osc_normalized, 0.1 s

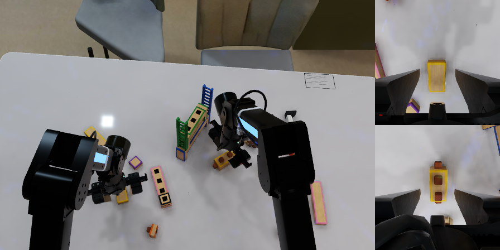R 463 -152 55, 0 0 -100, 86 50 0, 58. L 352 162 33, -1 -1 -100, -23 97 0, 59. Camera 6 -11 1023, 50 -2 -86, -4 -100 1

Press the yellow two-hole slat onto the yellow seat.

[0.001, 0.000, -0.027, 0.000, 0.000, 0.000, -0.42, 0.005, -0.002, -0.020, 0.000, 0.000, 0.000, -0.41]
